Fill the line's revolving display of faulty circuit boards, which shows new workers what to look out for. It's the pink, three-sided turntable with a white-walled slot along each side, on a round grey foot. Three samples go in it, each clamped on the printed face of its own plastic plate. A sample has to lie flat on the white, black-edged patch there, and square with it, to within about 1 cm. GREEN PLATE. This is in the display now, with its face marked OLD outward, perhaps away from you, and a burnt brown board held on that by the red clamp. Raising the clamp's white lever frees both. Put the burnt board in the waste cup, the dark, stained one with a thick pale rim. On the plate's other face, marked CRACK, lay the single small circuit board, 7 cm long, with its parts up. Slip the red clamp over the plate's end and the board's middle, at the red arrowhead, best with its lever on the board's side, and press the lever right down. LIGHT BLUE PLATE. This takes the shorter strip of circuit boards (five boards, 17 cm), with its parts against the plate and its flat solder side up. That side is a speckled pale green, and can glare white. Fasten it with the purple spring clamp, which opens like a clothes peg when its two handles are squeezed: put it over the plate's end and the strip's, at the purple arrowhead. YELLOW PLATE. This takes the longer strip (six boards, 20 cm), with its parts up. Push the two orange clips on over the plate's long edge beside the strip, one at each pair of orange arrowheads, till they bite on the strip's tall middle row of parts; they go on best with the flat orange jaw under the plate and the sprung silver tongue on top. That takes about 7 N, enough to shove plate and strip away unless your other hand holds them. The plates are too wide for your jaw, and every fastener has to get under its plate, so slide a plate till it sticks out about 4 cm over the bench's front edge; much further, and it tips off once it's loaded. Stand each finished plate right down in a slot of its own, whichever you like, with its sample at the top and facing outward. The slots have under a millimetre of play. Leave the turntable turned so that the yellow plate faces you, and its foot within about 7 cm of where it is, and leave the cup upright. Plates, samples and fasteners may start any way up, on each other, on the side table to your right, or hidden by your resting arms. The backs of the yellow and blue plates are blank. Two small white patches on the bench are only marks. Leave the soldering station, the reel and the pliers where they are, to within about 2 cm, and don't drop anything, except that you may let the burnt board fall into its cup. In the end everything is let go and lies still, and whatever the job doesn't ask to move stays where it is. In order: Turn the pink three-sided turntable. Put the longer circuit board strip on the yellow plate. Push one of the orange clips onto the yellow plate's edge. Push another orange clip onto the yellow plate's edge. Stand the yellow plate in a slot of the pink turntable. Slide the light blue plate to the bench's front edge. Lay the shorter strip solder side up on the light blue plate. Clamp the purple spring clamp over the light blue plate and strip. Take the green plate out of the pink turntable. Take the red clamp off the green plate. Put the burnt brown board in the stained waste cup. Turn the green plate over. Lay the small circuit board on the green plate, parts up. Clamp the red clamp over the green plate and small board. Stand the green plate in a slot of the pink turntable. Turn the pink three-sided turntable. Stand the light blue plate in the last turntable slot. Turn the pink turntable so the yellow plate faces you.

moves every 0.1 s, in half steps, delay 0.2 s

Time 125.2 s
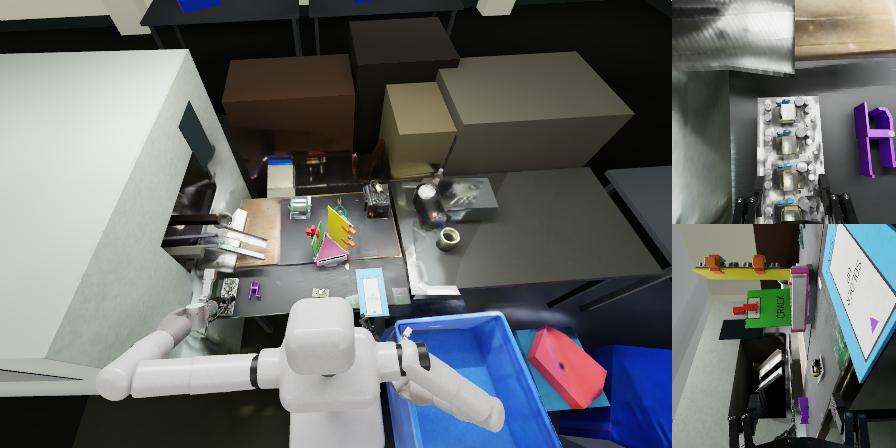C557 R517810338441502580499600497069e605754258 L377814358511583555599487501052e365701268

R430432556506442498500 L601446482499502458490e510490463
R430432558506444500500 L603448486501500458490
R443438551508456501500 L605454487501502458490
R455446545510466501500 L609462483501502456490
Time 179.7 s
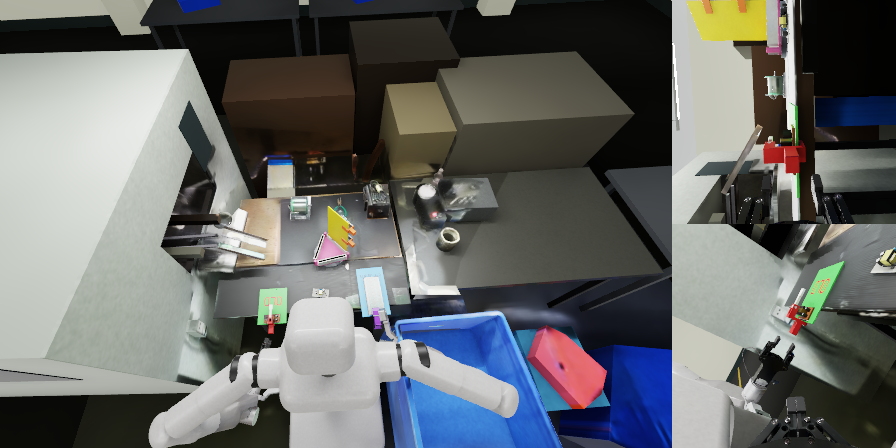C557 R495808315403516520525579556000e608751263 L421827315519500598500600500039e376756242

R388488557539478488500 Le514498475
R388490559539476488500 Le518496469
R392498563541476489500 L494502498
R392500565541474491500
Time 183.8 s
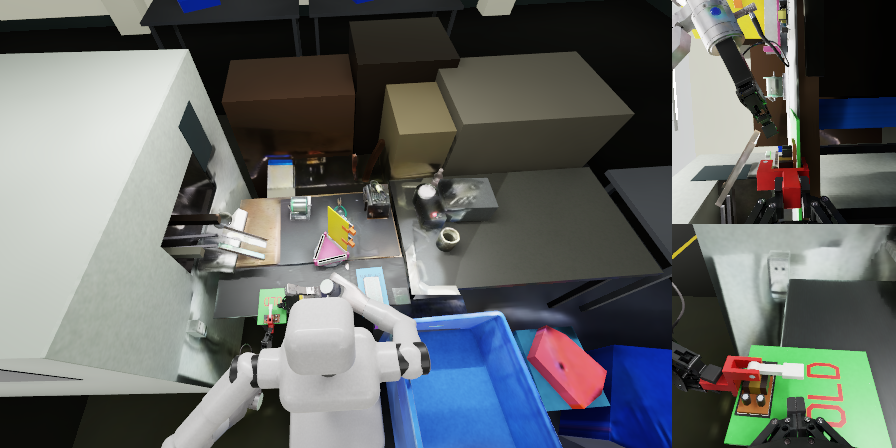C557 R430822350411542486484500599000e555784319 L423827327519500598500600500016e385759231

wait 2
R482512495
R463524490
R455518489
R456508493
R470488498
R480474499
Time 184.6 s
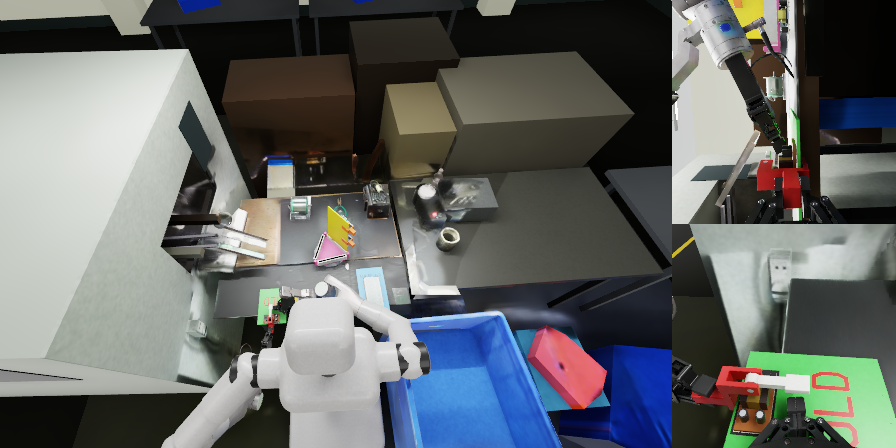C557 R423825349411542486484500599000e550785319 L423827327519500598500600500016e385759231

R492464498
R496458496
R501460492e517492511
R505464490e521492509
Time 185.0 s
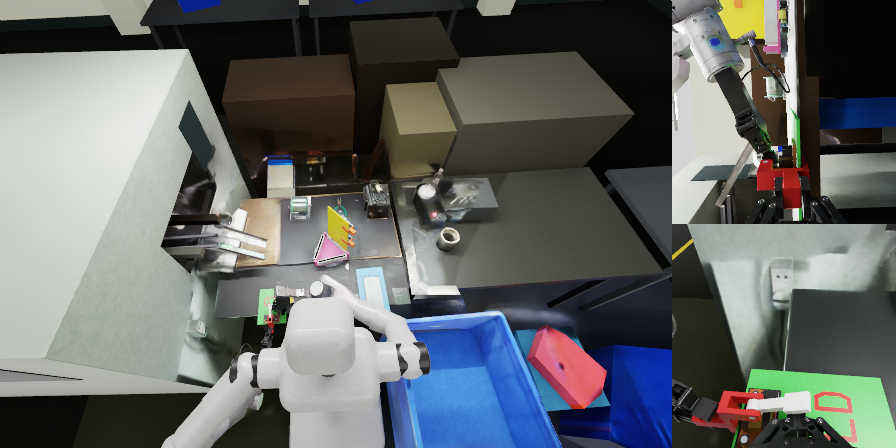C557 R420819347411542485484500599000e549784320 L423827327519500598500600500016e385759231

R505472482
R503474476
R503482476
R505490480
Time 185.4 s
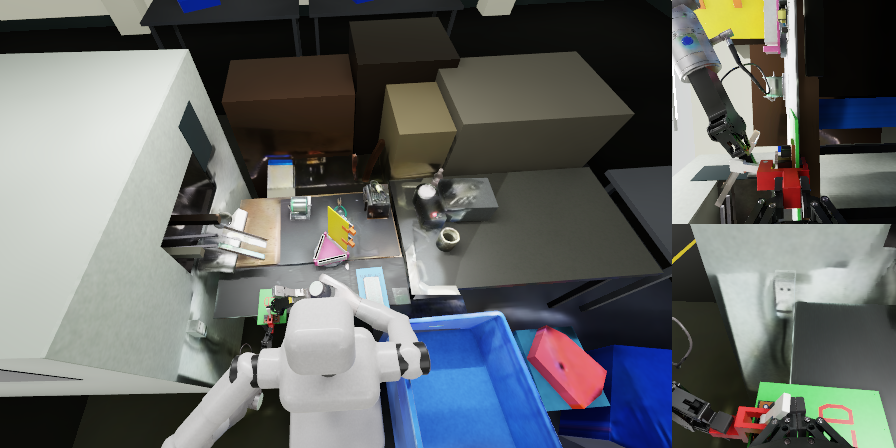C557 R420813344410542486484499599000e551784321 L423827327519500598500600500016e385759231

R505496486
R503498488
R503498488
R505500486
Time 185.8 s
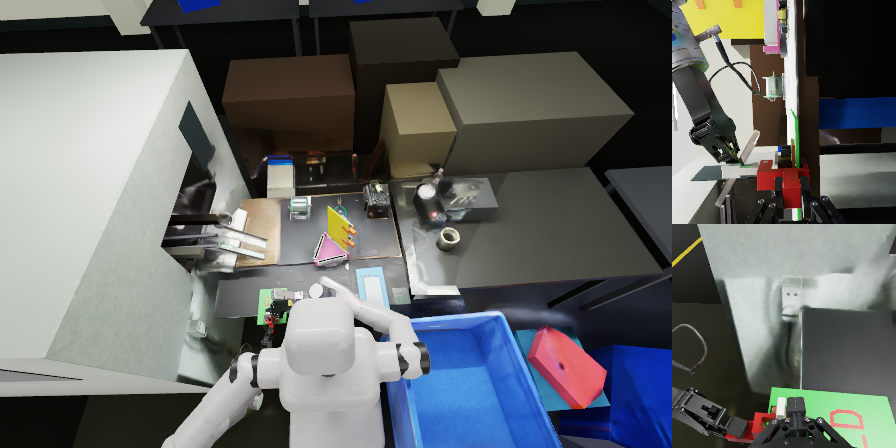C557 R420811341410542486484499599000e552784320 L423827327519500598500600500016e385759231

R505500488
R504502492e510496505
R502502496e508496504
R502502496
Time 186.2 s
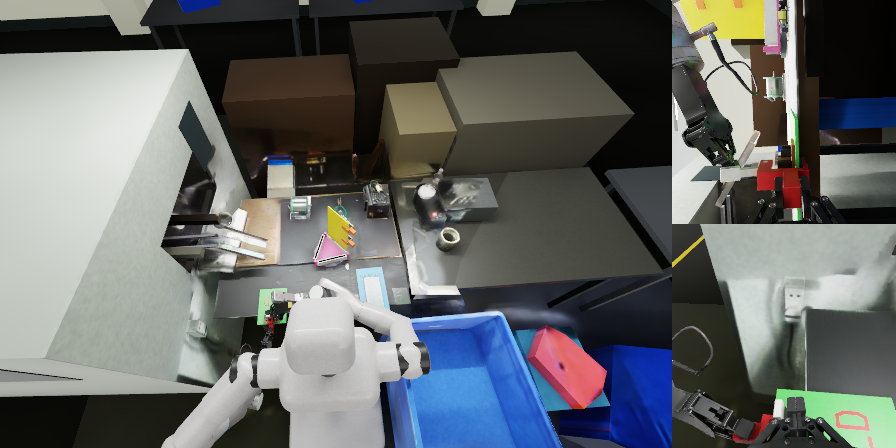C557 R420810340410542486485500599000e553784319 L423827327520500598500600500016e385759231

R502502496
R502502496
R502502496
R502502496
R500502496
R511504509 L498504502
R523504519 L498508502
R541504521 L498506502
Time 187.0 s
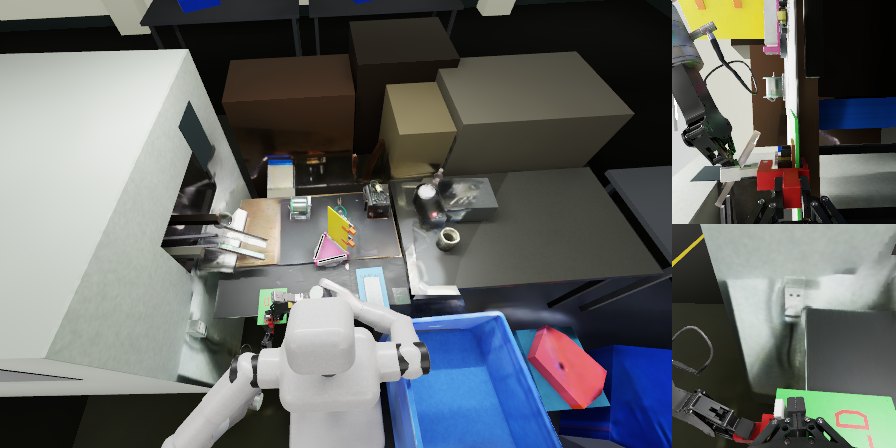C557 R421810340410542486484499599000e555784320 L423827327520500598500600499016e385759231

R553500519
R537498514 L502502492
R515498511 L503502486
R501496508 L503504482
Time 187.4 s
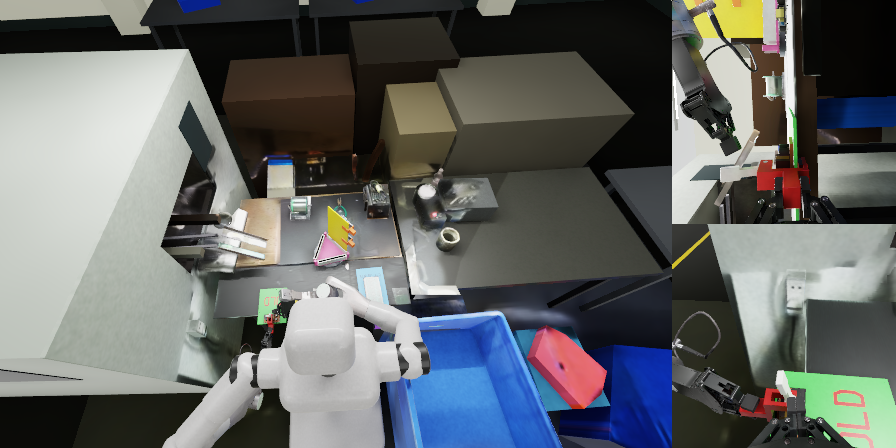C557 R429811341411543485483500599000e560783320 L423828327519500598500600500016e386760231

R499496510 L503506480
R499496510 L504504468e513492481
R499496510 L505504458e515488477
R499498508 L503504460
